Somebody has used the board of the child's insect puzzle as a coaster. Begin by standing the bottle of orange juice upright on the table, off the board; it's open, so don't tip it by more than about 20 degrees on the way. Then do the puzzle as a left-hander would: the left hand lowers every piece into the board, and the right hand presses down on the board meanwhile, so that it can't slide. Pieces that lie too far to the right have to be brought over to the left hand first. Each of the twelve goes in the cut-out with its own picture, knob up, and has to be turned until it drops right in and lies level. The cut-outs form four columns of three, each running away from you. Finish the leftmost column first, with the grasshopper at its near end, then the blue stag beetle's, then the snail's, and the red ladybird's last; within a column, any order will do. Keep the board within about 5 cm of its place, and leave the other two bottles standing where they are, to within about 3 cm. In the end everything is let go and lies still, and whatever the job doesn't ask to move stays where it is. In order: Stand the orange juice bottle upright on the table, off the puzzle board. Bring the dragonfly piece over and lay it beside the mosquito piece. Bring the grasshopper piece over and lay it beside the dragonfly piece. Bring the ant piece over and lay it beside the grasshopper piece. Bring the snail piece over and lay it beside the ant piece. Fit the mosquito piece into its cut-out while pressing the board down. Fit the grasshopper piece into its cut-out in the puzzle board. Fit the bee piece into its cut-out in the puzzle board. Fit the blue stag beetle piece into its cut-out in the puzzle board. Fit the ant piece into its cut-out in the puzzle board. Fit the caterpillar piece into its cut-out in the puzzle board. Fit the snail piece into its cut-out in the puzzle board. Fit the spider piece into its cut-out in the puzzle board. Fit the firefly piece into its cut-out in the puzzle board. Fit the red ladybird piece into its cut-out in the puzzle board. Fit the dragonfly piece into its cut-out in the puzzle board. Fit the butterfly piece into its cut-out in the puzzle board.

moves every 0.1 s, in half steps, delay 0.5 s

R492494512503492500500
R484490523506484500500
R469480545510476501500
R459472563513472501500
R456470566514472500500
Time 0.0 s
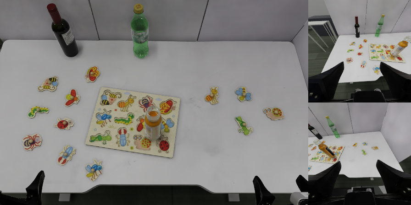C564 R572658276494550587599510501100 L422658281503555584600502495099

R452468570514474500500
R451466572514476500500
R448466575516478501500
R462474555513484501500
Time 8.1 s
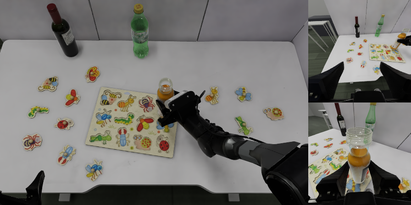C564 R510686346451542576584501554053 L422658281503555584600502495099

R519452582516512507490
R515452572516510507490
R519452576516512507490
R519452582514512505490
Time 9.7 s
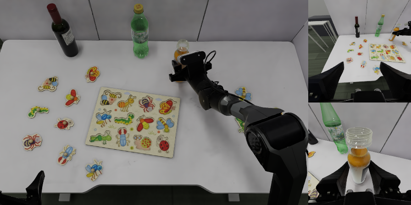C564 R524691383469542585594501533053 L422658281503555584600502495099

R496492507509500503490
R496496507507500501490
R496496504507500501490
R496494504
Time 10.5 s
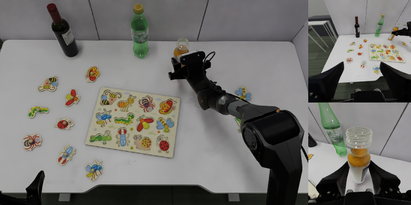C564 R524691386469537588594500533053 L422658281503555584600502495099

R496496502
R496494502
R497494500
R499496501
R499496501
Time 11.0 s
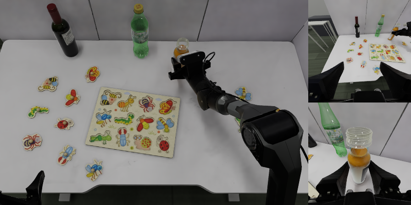C564 R524691386469536588594500533053 L422658281503555584600502495099

R499496501
R499496501
hold
hold
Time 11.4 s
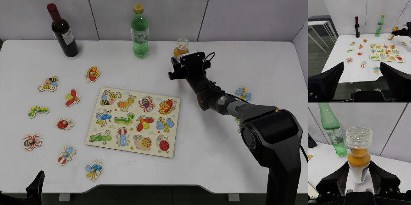C564 R524691387469535588594500533053 L422658281503555584600502495099

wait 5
R500498500500500500540
R500498500500500500540
R500498500500500500540
R501502499499500501521
R500504497499500501505
R500504497
R508500477
R514498456
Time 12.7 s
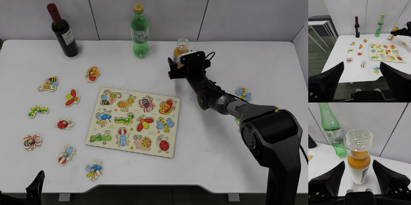C564 R524691387469534589594500533086 L422658281503555584600502495099

R525496433496500499500
R532490423494502500500
R535490423494502500500
R551498435482506499500
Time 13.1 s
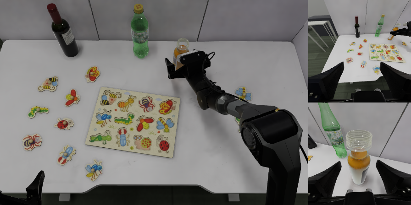C564 R524691387469534589595500533099 L422658281503555584600502495099

R565508446470510496500
R556512465472510498500
R557522472466512498500
R563530474462514497500
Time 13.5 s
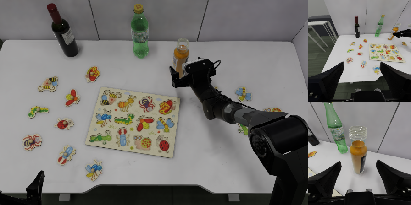C564 R528690377470536588595500532099 L422658281503555584600502495099

R572532477455516495500
R575528483452518496500
R572524485453520497460
R570524487452520498460
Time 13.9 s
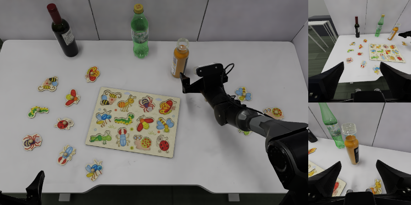C564 R537688369474546585596503527099 L422658281503555584600502495099

R569526486453520497460
R570526484452522496462
R572530483452522496475
R572534480450520494490
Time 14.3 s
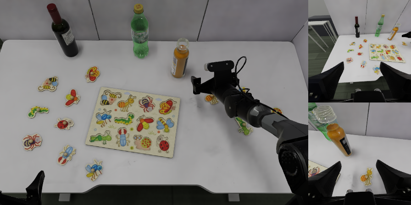C564 R548692367482564575598506518092 L422658281503555584600502495099

R570534478450520497500
R570534478450522497500
R570534478450522497500
R566532477453522497500
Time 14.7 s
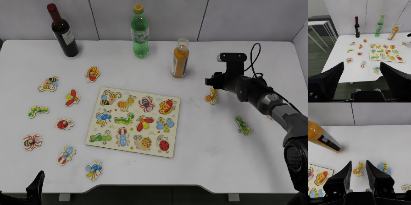C564 R558694366490580560600509504034 L422658281503555584600502495099

R548526479465516497500
R542524479467514497500
R538524481472514498500
R536524482472512498500
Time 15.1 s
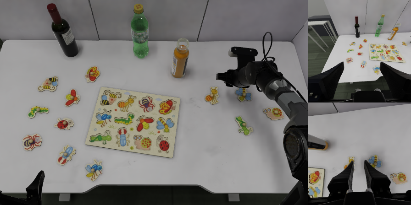C564 R569697365497592540599507491028 L422658281503555584600502495099

R535522481474512498500
R526516484480508498500
R521518484483506498500
R517520485486504498500
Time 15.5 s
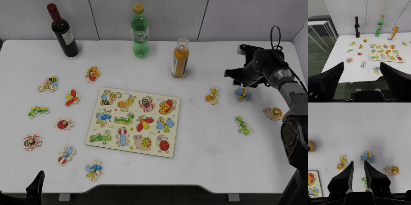C564 R576700364500597524598504481028 L422658281503555584600502495099

R517524485486506498500
R517524485486506498500
R518522487489506497500
R514516486489504497500
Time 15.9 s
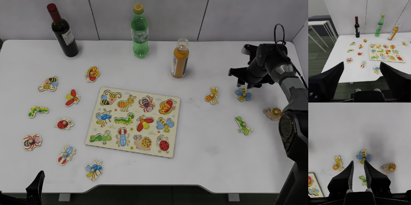C564 R580702363501599514597503476028 L422658281503555584600502495099

R510512487491502497500
R508508488491502497500
R508508488493500499500
R507508487493500499500
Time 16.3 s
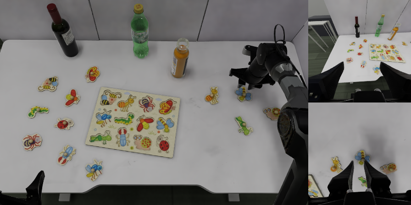C564 R582704363501599511596502473028 L422658281503555584600502495099

R507508487493500499500
R505508489494502497500
R505506491
R503502494
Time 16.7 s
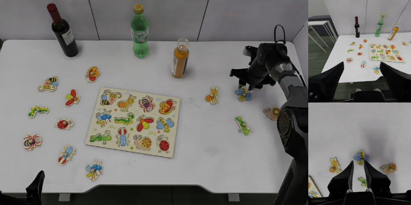C564 R582705363502599510596501473028 L422658281503555584600502495099

R500502497
hold
hold
hold
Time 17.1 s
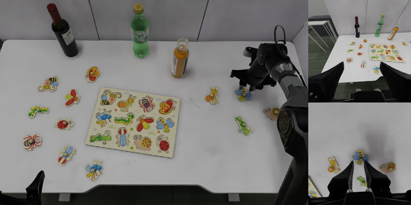C564 R583705362502600508596500472028 L422658281503555584600502495099

R503524494497500500500
R508542491
R508540491
R507534501
R504528507
R502522510
R502518507
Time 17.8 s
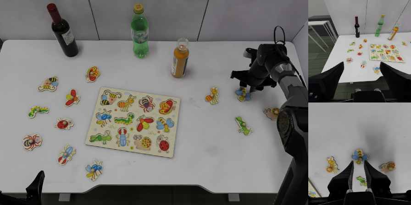C564 R583707360503600506596499472028 L422658281503555584600502495099

R502510507
R503504508
R503502508
R503500508
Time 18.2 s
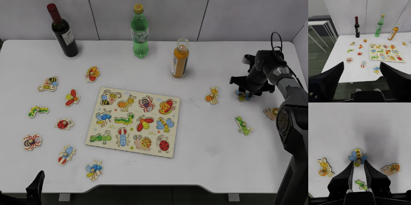C564 R584713359503600504596499472028 L422658281503555584600502495099

R502500507503500500491
R502500507503500500491
R502500507503500500476
R500500506501500501480
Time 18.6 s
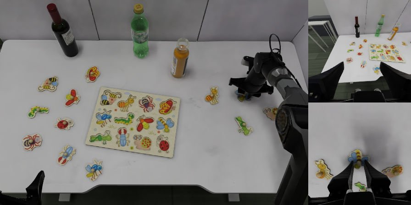C564 R584715359503600504596499472028 L422658281503555584600502495099

R502494504501500501490
R500488503500500500490
R499472501500500500490
R497456500
R499462499
